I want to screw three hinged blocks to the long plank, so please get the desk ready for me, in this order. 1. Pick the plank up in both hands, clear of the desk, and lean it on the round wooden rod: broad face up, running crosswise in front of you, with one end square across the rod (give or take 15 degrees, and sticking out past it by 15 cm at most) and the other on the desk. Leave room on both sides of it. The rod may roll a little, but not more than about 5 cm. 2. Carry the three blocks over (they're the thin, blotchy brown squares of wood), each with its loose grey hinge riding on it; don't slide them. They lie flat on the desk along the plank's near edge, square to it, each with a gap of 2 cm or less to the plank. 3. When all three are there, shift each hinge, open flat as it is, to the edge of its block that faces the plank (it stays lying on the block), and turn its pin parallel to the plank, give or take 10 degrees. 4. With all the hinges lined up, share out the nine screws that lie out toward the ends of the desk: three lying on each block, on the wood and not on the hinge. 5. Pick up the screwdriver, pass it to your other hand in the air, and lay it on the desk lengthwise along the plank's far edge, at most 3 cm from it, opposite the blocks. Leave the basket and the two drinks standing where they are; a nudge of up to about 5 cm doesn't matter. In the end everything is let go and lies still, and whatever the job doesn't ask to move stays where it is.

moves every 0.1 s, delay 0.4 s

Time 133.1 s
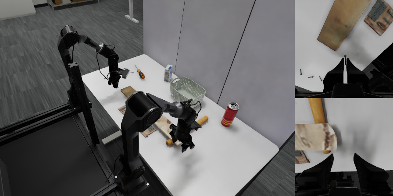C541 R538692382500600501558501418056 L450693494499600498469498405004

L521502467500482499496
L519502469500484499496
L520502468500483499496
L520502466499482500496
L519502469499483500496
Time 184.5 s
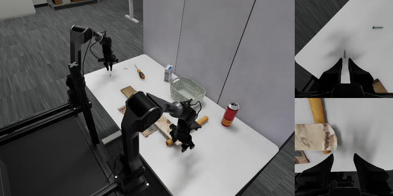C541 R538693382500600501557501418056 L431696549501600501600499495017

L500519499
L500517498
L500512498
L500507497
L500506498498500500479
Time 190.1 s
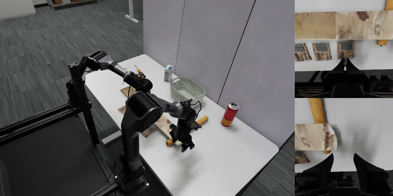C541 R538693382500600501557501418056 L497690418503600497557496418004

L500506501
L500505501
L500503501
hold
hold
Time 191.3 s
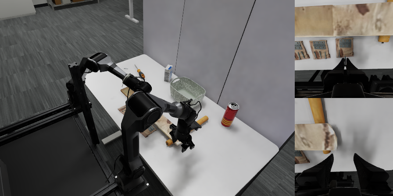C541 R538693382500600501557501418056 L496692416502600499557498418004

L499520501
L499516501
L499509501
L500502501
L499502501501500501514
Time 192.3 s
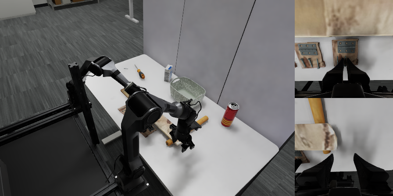C541 R538693382500600501557501418056 L496706416502600499557498418010

L501459500
L501454499499500498500
L500467499
L499480498
L499490498
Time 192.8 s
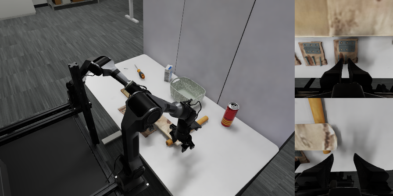C541 R538693382500600501557501418056 L496702417500600500557499418013

L499493498
L499493498
L499493498
L499493498
L500495498
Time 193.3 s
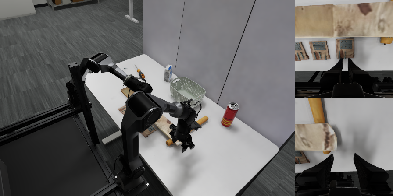C541 R538693382500600501557501418056 L496693417502600499557498418013

L500497499
hold
hold
hold
hold
L498501508500501500508
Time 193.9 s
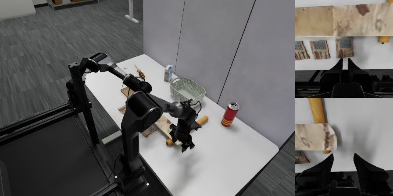C541 R538693382500600501557501418056 L496692416502600499557498418013

L496501516500502500508
L493502530500504500505
L493504539500505500500
L494504538500505500500
L494504539500505499500
L493504540500506499500
L493504537500506499500
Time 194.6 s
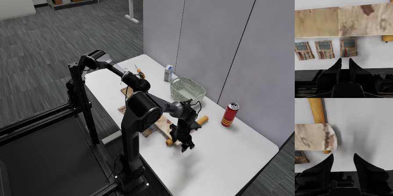C541 R538693382500600501557501418056 L494691422501600499555499416020

L492504539500506500500
L492504540500506500500
L492504538500506500500
L492504539500506499500
L491504540499506499500
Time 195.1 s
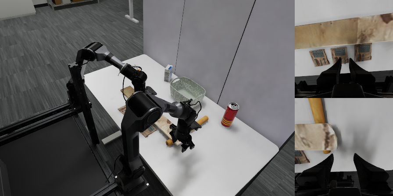C541 R538693382500600501557501418056 L490691438501600499549499413020

L492504537499505499500
L491504538500505500500
L491504540500506500500
L491504537499506500500
L491504538499506499500
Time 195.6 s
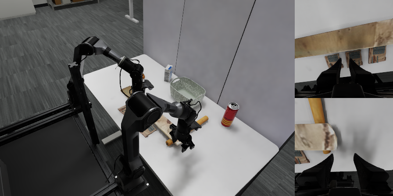C541 R538693382500600501557501418056 L487691454501600500542499409020

L490504539499505499500
L491504536500505500500
L491504537500505500500
L490504540500506500500
L490504537500506500500
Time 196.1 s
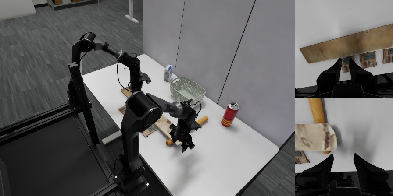C541 R538693382500600501557501418056 L483691470501600499535499406020

L490504538499506500500
L489503539499505499500
L490503536499505499500
L490503537500505499500
L490504539500506500500
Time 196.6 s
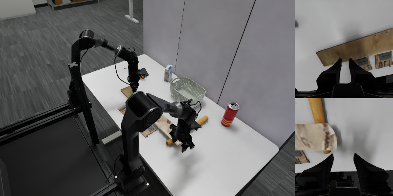C541 R538693382500600501557501418056 L479691486500600500529500404020

L491503536500505500500
L492503538499505500500
L492504540499506500500
L492505537499506500500
L490505537499506501500
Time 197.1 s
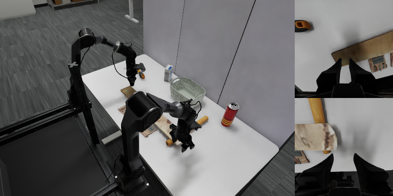C541 R538693382500600501557501418056 L475691502501600500521500402020

L489506539499505501500
L490506535498505501500
L490506537498505501500
L489505538498506501500
L490505535498505501500
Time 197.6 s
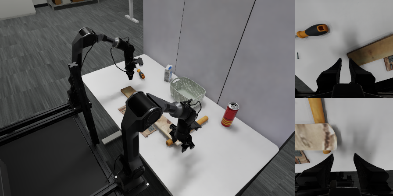C541 R538693382500600501557501418056 L472690518502600501514501401020

L489505536499505501500
L489506538498505501500
L490506536498505501500
L489506537498505501500
L489507538498505501500
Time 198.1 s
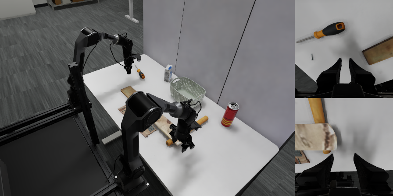C541 R538693382500600501557501418056 L468690534502600501507501400020

L490507535498504501500
L489509535498503501500
L490511534498502500500
L490512532
L492511522
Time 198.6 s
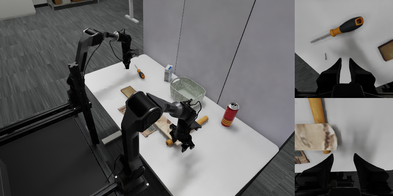C541 R538693382500600501557501418056 L464690550501600501500501400020

L494510517
L495510514499501500500
L495510514
L495510512
L496509511499500499500
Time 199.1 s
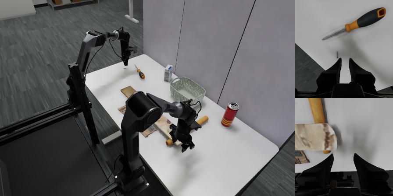C541 R538693382500600501557501418056 L461692563501600501498501400020

L496508509
L496508509
L496509509499500499500
L496509508
L497508505
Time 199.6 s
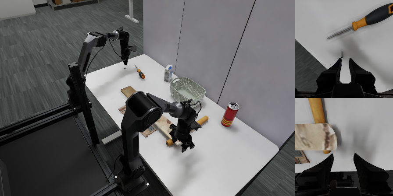C541 R538693382500600501557501418056 L460693568502600502497502400020

L499507503
L499507501
L499507500
L499507500
L499507500
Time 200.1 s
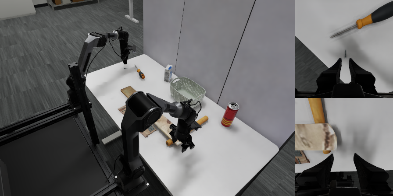C541 R538693382500600501557501418056 L459694571502600503497503400020

L499506500
L499503500
hold
hold
hold
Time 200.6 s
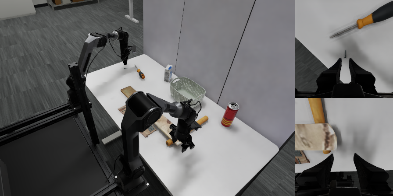C541 R538693382500600501557501418056 L459695571502600502497502400020

hold
L500508500500498500500
L501517500499497501500
L500527499498496501500
L500533498497495502500
L500529498498496501500
L500523498
L501518498
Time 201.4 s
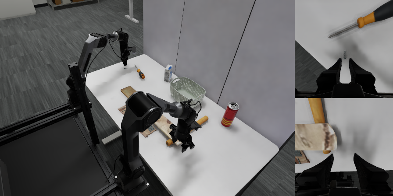C541 R538693382500600501557501418056 L458698571502600500498501400020

L501517498
L501510498
L500506498
L500506497500499500479
L500506497500499500479
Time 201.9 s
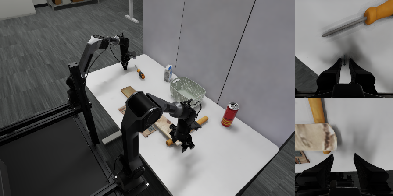C541 R538693382500600501557501418056 L458707571501600498501498400020

L499506496499499501492
L499506495
L499502495
L499497495
L499484494
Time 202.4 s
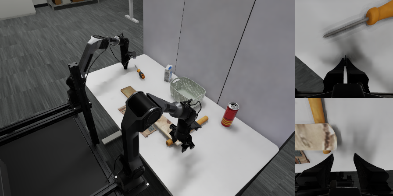C541 R538693382500600501557501418056 L458707572502600500501500400004

L500471494
L500460494501500499497
L502453497504500498497
L503464499505500498497
L502479498503500499497
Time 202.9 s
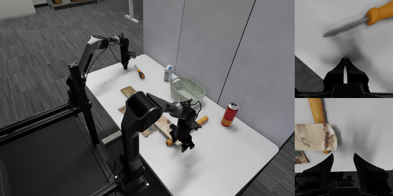C541 R538693382500600501557501418056 L458707571501600499502499400004

L501490498
L501494499
L501493499
L501493499
L500493500
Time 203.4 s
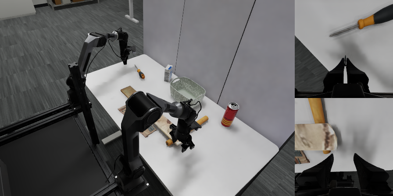C541 R538693382500600501557501418056 L458696570503600502503501400004

L500495500
L499497501
hold
hold
hold
L502498492
